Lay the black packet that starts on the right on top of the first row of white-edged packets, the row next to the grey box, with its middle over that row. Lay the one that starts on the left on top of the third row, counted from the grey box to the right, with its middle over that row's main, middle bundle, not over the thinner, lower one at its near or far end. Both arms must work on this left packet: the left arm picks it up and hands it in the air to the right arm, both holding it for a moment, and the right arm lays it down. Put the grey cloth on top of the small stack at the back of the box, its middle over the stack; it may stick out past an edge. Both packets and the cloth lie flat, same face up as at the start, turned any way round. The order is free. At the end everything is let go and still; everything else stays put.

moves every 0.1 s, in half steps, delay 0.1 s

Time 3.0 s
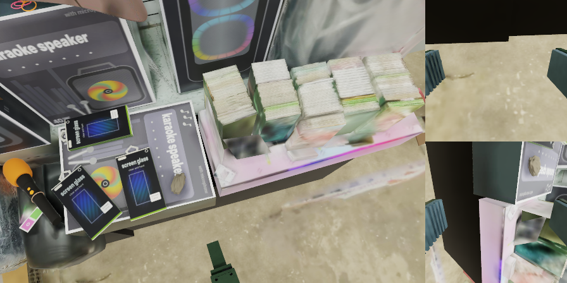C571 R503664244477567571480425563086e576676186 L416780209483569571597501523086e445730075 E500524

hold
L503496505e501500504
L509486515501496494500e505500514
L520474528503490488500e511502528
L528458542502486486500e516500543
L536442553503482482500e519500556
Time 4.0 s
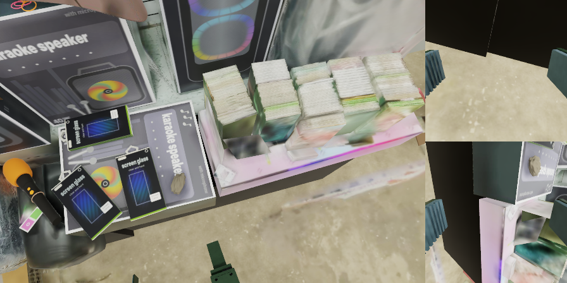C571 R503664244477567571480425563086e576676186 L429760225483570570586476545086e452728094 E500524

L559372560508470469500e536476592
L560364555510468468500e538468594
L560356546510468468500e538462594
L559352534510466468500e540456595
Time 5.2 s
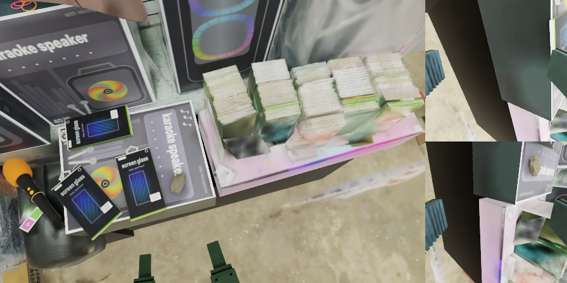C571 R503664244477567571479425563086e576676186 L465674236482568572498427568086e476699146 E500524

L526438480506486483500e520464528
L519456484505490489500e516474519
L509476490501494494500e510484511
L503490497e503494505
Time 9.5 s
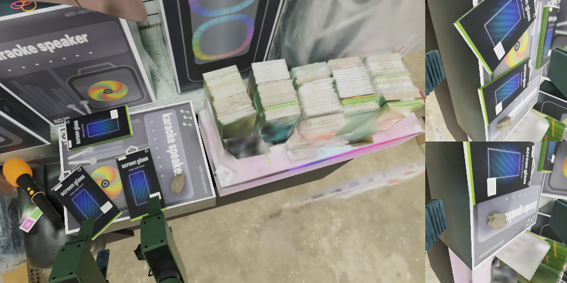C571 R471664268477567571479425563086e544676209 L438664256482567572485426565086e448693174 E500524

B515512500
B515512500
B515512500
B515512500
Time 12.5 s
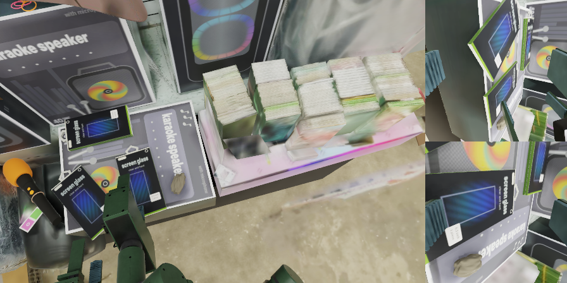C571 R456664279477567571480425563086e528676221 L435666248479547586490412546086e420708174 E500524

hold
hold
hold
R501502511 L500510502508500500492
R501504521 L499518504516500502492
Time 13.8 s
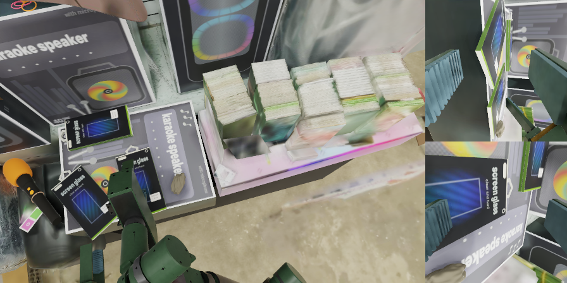C571 R456666289477567571479426564077e529675222 L434674250477518596496402518051e409724148 E500524

R502504523500500500495 L495516513514500503493
R500502523 L494514517507500504495e510512461
R500502523500500500495 L496508517508500502495e524512461
R500502523 L497510518508500502500
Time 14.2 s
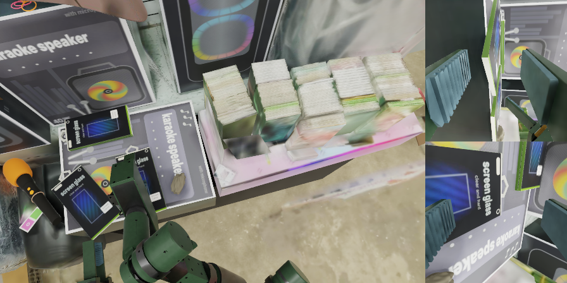C571 R456666294477567571479426564071e530675223 L433677253477508597499400508041e407727138 E500524

R500502523e495498497 L495506519508500502495
R500502523e493498494 L493504519506500501500e510504486
R501504521500500500494 L495502521506500501500e519504484
R501504521500500500494 L497504520508500502500
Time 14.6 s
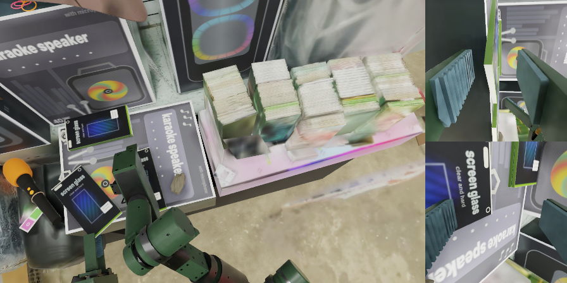C571 R457667299477567571479426564068e530673224 L432678257477502597500400502035e408728135 E500524

R500502523500500500495 L497502512
R500502523
R500502523500500500495 L500500500500500500465e521502489
R500502523 L500500500500500500465e526504486
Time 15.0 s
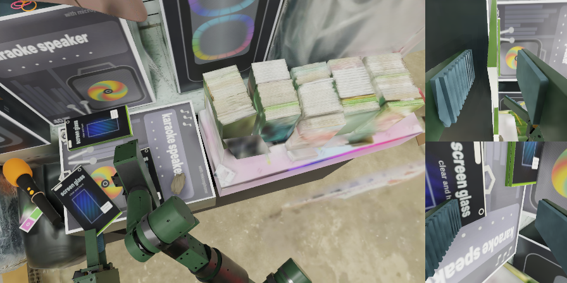C571 R456668304477567571479426564061e530672225 L431678260477499597501400500027e409728135 E500524

R500502523500500500495 L500500500498500500482
R500502523 L500500500500500500494
R502502523 L500500500500500500494
R502502523e495496497 L500500500500500500494
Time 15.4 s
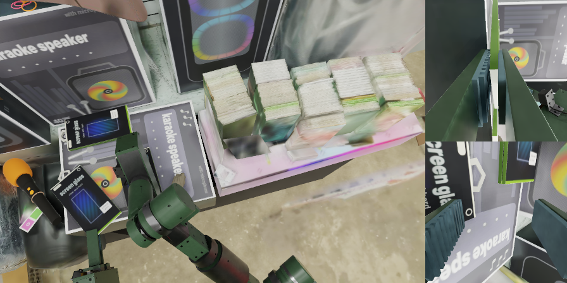C571 R457668309477567570479426564056e531671226 L431678259477499597501400500006e412728133 E500524

R502502517500502500494e491498494 L500488498e524500494
R498502510500500500494 L501476496e529500499
R499500510 L501472496
R501500511 L501474496
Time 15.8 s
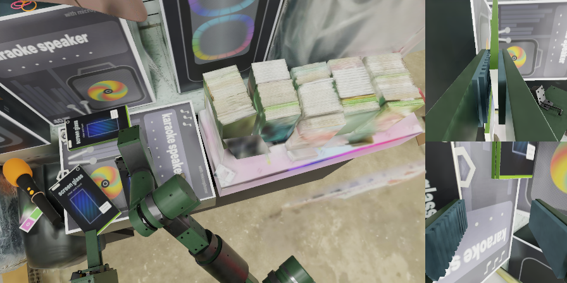C571 R457669312478567571479426564052e530670226 L431675259476499597501400499006e415728133 E500524

R500502506 L500482498
R499502506 L500482498
R499502510 L501476496
R499502510 L501472496
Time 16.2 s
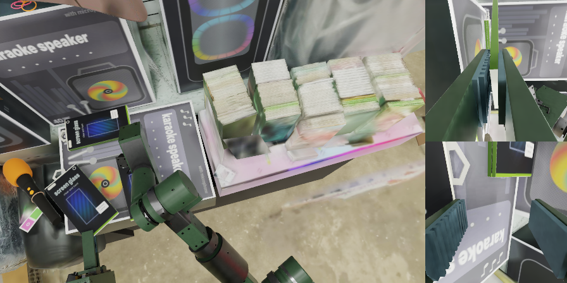C571 R457669314477567571479426564051e530669226 L431670258476499597501400500006e416728136 E500524

R499500510 L501472496
R499500506 L500482498
R500508508500500502494 L500494500
R500514515500500500494
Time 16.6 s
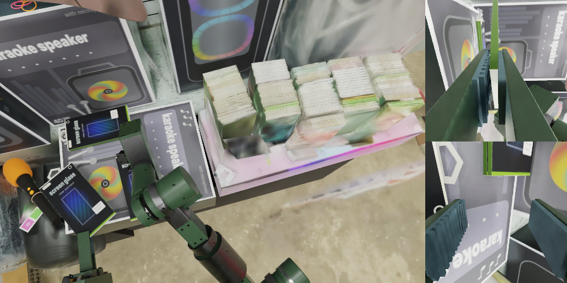C571 R457669316477567571479426564048e528669225 L431666258476499597501400499006e418727138 E500524

R500518508
R500522500
R499522496
R498520493
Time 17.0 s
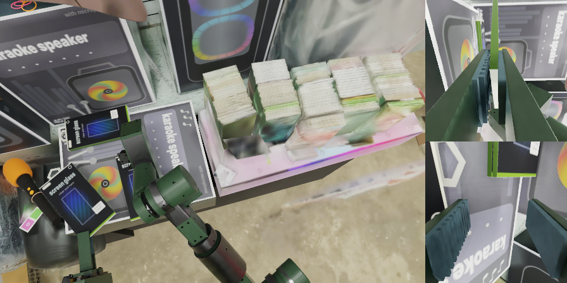C571 R457674317477567570479426564047e529671224 L431666258476499597501400499006e418727139 E500524

R497510487
R497502479
R496502476
R494504476
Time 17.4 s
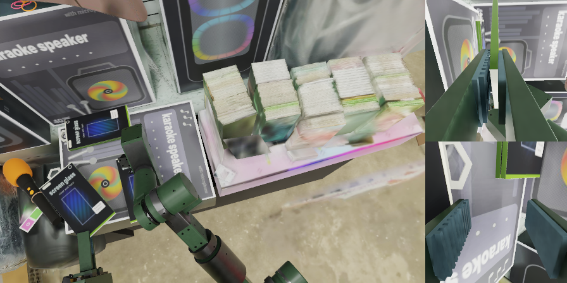C571 R456673314477566572479425563045e529673222 L431666258476499597501400499006e418727139 E500524

R494504476
R496504476
R494504476
R494504476
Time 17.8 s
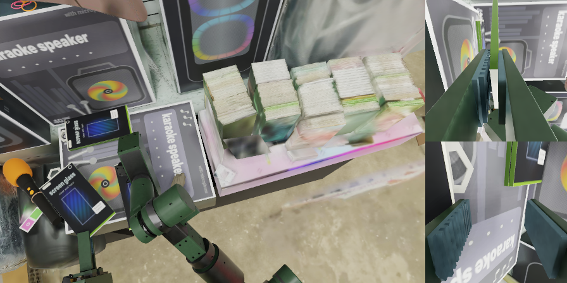C571 R455673310477566572479425562044e528675221 L432666258476499597501400499006e418727139 E500524

R498504485e505504503
R499496496e507494512
R502488500
R501486502
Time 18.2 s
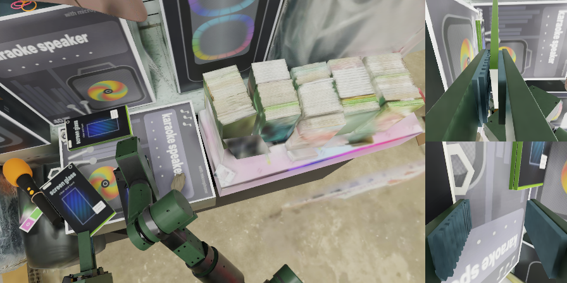C571 R455673307477566571479425563045e528675221 L432666258476499597501400499006e418727139 E500524

R500484502
R500490502
R500492500
R500490500
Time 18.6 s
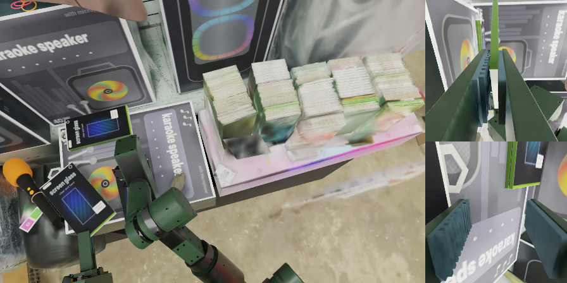C571 R455671308478567571479426564045e528673222 L432666258476499597501400499006e418727139 E500524

R498488500
R499488498
R500490498
R500492500
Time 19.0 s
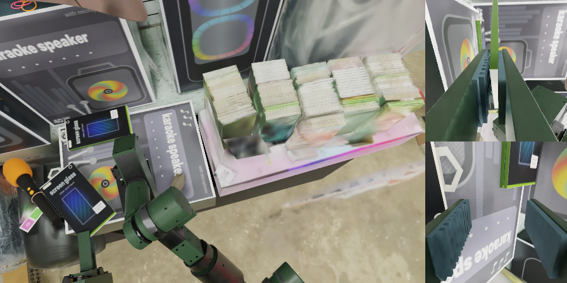C571 R455669308478567571479426564045e528672222 L432666258476499597501400499006e418727139 E500524

R500492500
R500492498
R500494498
R498494500
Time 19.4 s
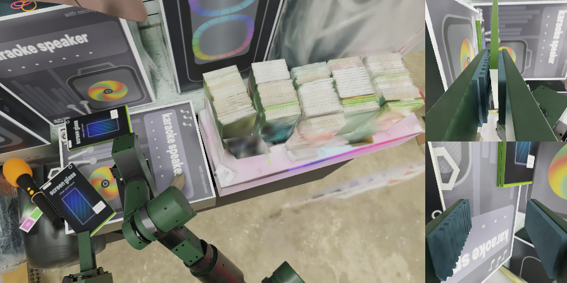C571 R455667307478567571479426564045e527671223 L432666258476499597501400499006e418727139 E500524

R498494500
R500492500
R500494500
R500494500
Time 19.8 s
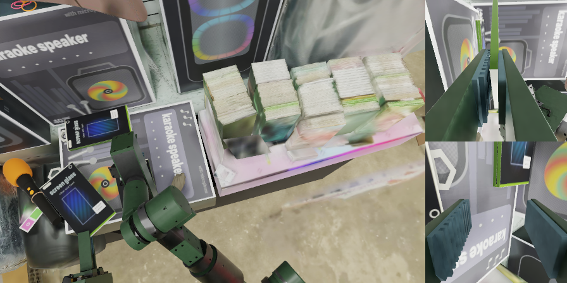C571 R455666307478567571479426564045e527669223 L432666258476499597501400499006e418727139 E500524

R500494498
R500492498
R500494500
hold
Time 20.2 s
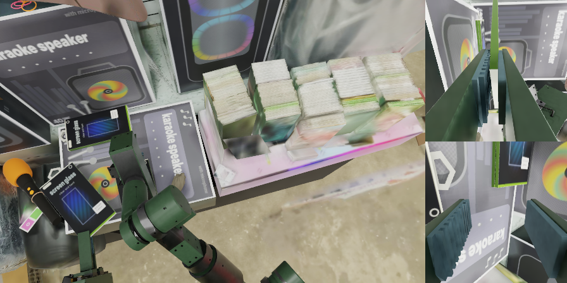C571 R455665307478567571479426564045e527669223 L432666258476499597501400499006e418727139 E500524

hold
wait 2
R500500492502502500500e499506496
R504498468506506500500e501520490
R507498434511508497500e503538480
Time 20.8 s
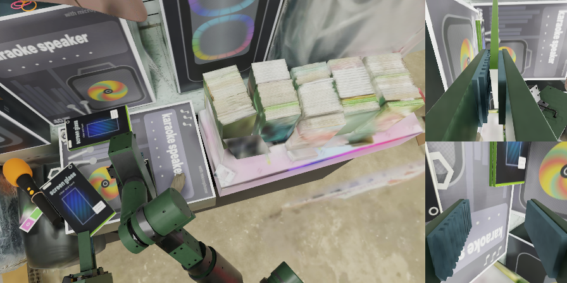C571 R455663304479565573481424562045e526671221 L432666258476499597501400499006e418727139 E500524

R507502401517508498500e505554472
R505506373518508501500e509562465
R505514357518506502500e508562461
R507516351517502506500e510560459
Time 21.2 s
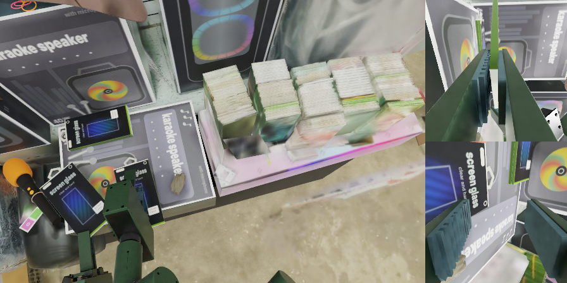C571 R457663282484556581484417554045e527681216 L432666258476499597501400499006e418727139 E500524

R509518360514500510500e509552463
R508518387510498509500e508540469
R508512430505498505500e505522481
R504506474e502508492
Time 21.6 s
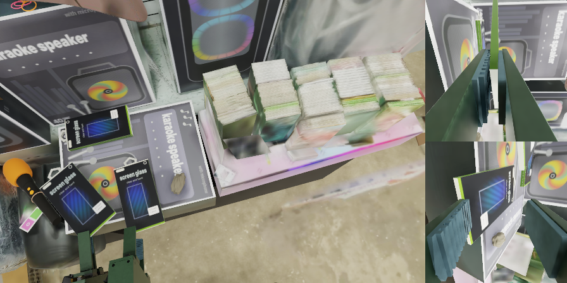C571 R458666255480547586489412546045e529690209 L432666258476499597501400499006e418727139 E500524

hold
hold
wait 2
R505506503506496501500
R513510505510492502500
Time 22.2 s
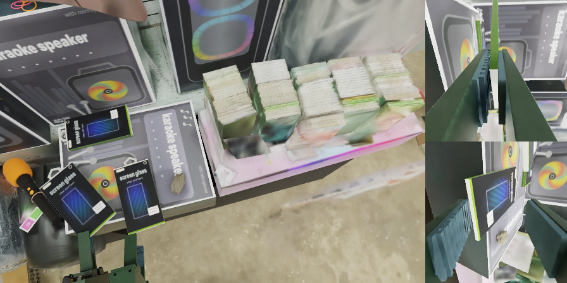C571 R459667253479546586490411545045e530692209 L432666258476499597501400499006e418727139 E500524

R516516508512492503500
R516516508511492505500
R517516506511492505500
R517514506512492503500
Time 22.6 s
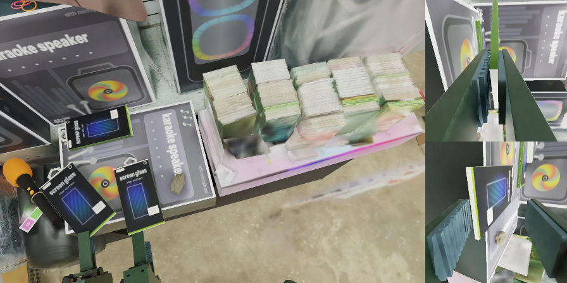C571 R462670255471536589490407535045e541699211 L432666258476499597501400499006e418727139 E500524

R516514508512492503500
R515516508511492505500
R517516506511490505500
R517516506512490503500
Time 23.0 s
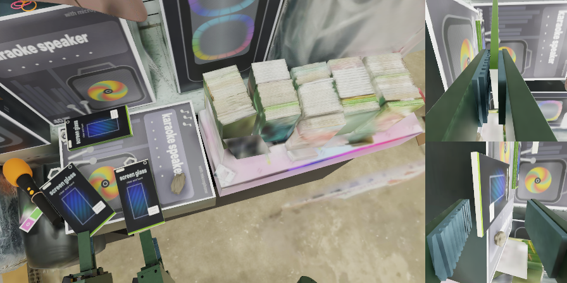C571 R465672256465528589491404527045e551704212 L432666258476499597501400499006e418727139 E500524

R516516508512492503500
R516514508513492505500
R514514512515490506500
R513516514516490504500
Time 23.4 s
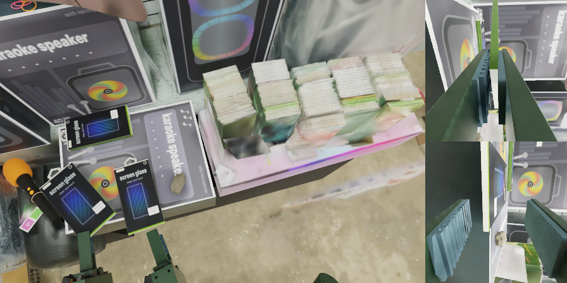C571 R468675258456517588494401515045e565709214 L432666258476499597501400499006e418727139 E500524

R508514517512494503500
R503512519509496504500e532522479
R497508520509498504494e520524472
R495510519507500504494
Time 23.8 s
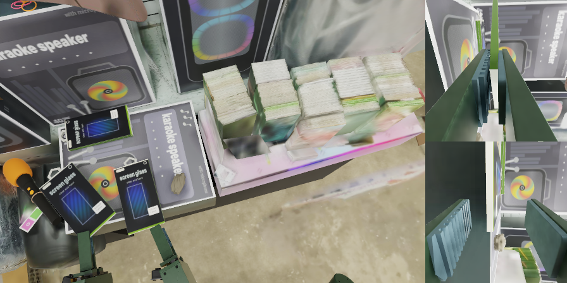C571 R469678261453509588496400508043e574712213 L432666258476499597501400499006e418727139 E500524

R491504518507500504494
R491504520508500502495
R489502518508500502495e499512481
R492502516505500503500e496516474
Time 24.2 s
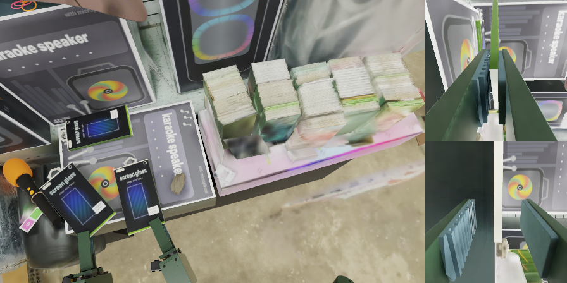C571 R467678265453502588499400502036e576713211 L432666258476499597501400499006e418727139 E500524

R496504509
R499502504
hold
R500500500500500500467
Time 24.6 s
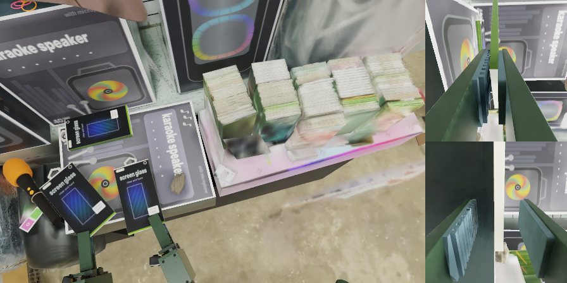C571 R466679267453500588500400500034e576715209 L432666258476499597501400499006e418727139 E500524

R498500500500500500467
R500500500502500500484
R500502500500500500495
R500500500500500500495
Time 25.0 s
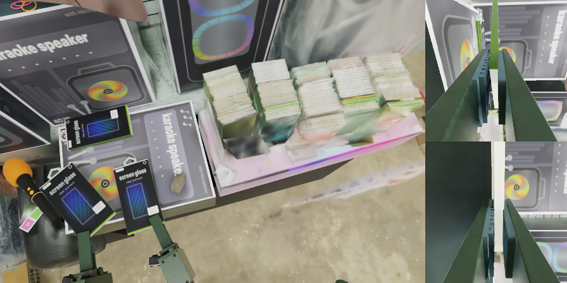C571 R466678267453500588500400500006e576715209 L432666258476499597501400499006e418727139 E500524

R500500500500500500495
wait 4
R500488498
R501476496
R501474494e486502490
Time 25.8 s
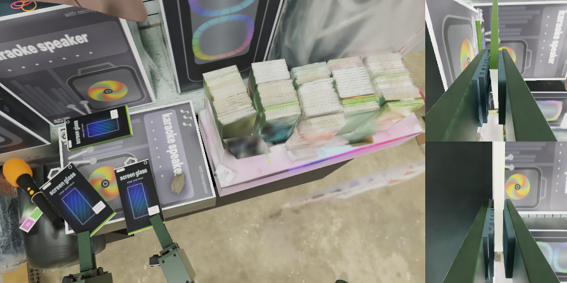C571 R466678267453501588500400501006e575715209 L432666258476499597501400499006e418727139 E500524

R503472497e486504490
R503474495
R503474495
R500486498
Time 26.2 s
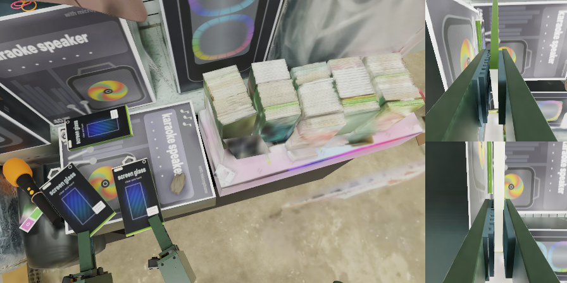C571 R467672266453501588500400501006e573715208 L432666258476499597501400499006e418727139 E500524

R500496500
hold
hold
R514488510e503498505
R550458529498504501495e513490520
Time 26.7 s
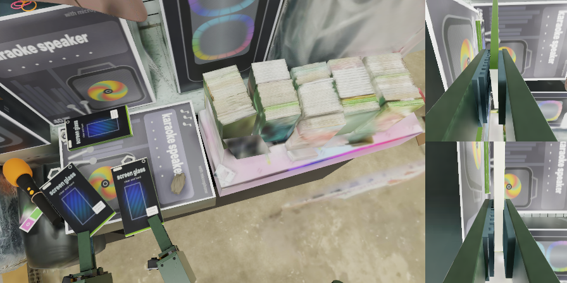C571 R468670266452501588500400501006e573713210 L432666258476499597501400499006e418727139 E500524

R591422548496506501495e526480537
R614396548e536472546
R618390532e540468547
R600406513504500501495e533472539
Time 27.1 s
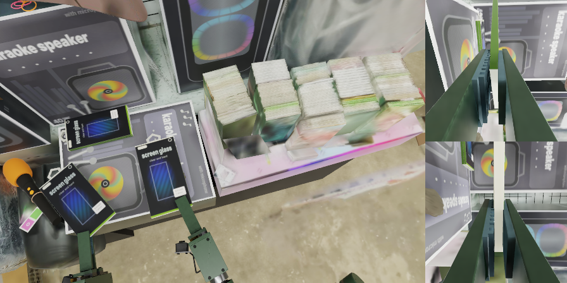C571 R490649275455503589500400503006e579710217 L431666258476499597501400499006e418727139 E500524

R563438504e523482524
R522478502e508492510
R504496501
hold
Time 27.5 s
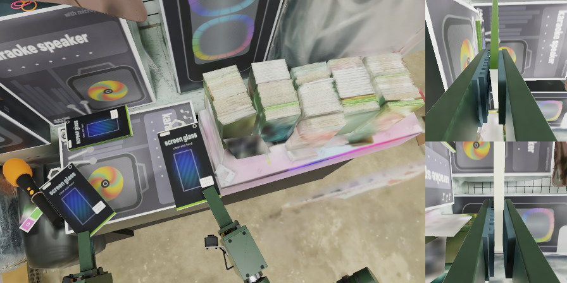C571 R498642276455501589500400501006e582706221 L432666258476499597501400499006e418727139 E500524

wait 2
R504502516500500498495e512500501
R519508563501498496495e536500503
R547514615500500494495e565498504
R577514643e579494506
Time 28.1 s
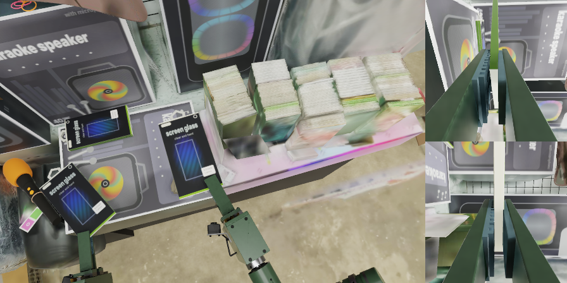C571 R501642285454501589498400500006e588706222 L431666258476499597501400499006e418727139 E500524

R597504644500502502495e582492502
R601496623500504506495e570492499
R573494576500504506495e546494499
R530498528e519498499
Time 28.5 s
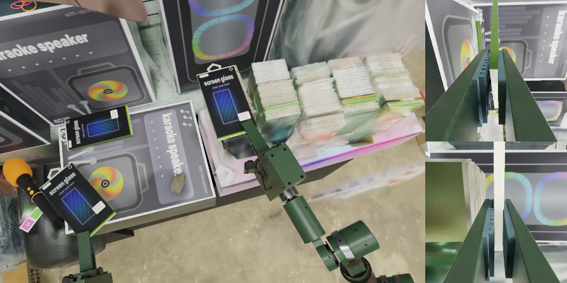C571 R520643313456501590500400500006e602704223 L432666258476499597501400499006e418727139 E500524

R507500504
hold
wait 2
R500508502 L507494496500506500494
R497514503 L515486491500510500494
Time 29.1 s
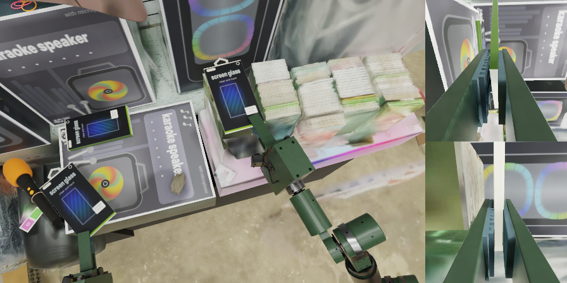C571 R522643315456500590501400500006e604704222 L432665258477499597501400500006e418727139 E500524

R497516503 L517484492500510500494
R500516502 L517486492500510500494
R500516502 L517486490500510500494
R499516504 L517484490500510500494e510500501
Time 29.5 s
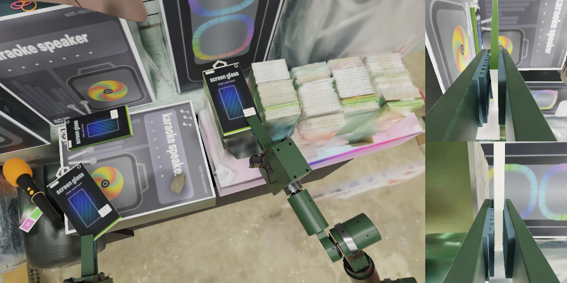C571 R522646315456500590500400500006e605706220 L436662255486499599501400500006e417727140 E500524

R499516504 L517484490500510500494e515500500
R500516502 L517486490500510500494
R500510502 L517484492500510500494
L517484492500510500494
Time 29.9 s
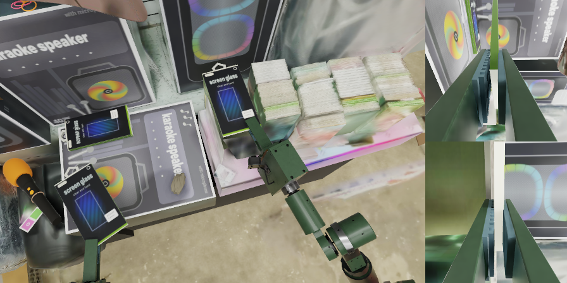C571 R521649316456500590500400500006e605707219 L439659254493500600501400500006e417726140 E500524

R500500500500502498521 L517484490500510500494
R500500500500502498521 L517484490500510500494e514498503
R500500500500500500510 L517484492500510500494e516498502
L517486490500510500494
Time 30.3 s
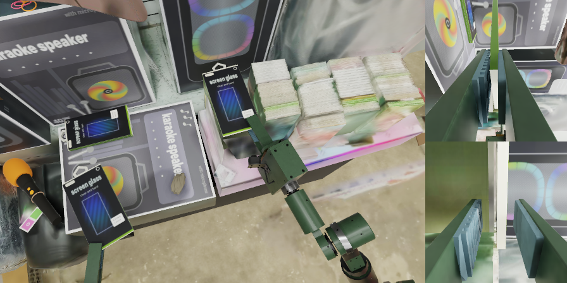C571 R522649316456500590500400500026e605707219 L444655251501500600501400500006e417726142 E500524

R504500493 L517486490500508500494
R508500485 L517484492500508500494
R509502482 L517484492500510500494
R509502482 L517484490500510500494
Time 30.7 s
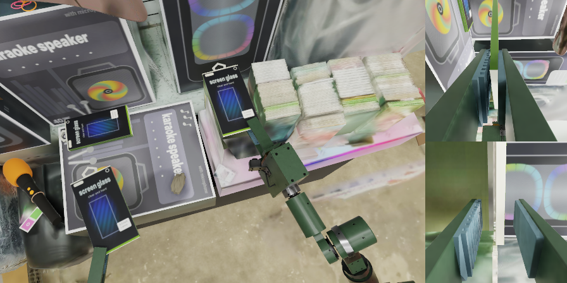C571 R523649313456500590500400500026e606708218 L447652249508500600501400500006e418725144 E500524

R508500484 L517484490500510500494e508496508
R508500484 L515486491500510500494e510496509
R504500491 L508492494500506500494
R504502493 L510492494500506500494
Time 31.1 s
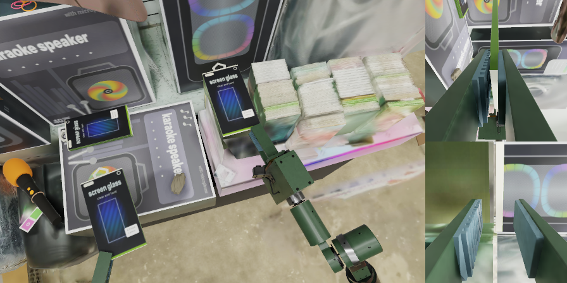C571 R524649310456500590500400500026e608709216 L450649248515500599501400500006e418724147 E500524

R507500487 L512490495500506500494
R507500489 L510490494500506500494
R504502491500500500510 L510490494500506500494
R504502491500500500510 L510490494500506500494e509496506
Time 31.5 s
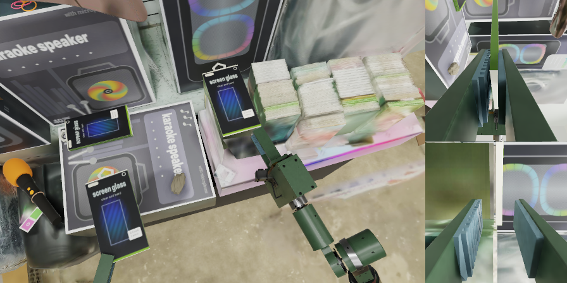C571 R525649308456500590500400500030e609709215 L452648246519500598501400500006e418724148 E500524

R504500491 L509492496e509498504
R504500493 L507494496500504500494
R503500497 L505494495
L507492498500504500494
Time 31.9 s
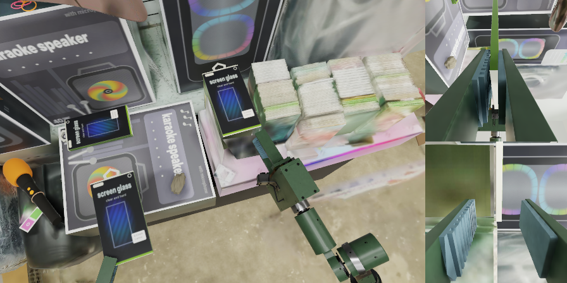C571 R526649307456500590500400500036e609710214 L454646245522500597501400500006e418723150 E500524

L507494498
L505496497500504500494
L505496497
L505494497500504500494e508498502
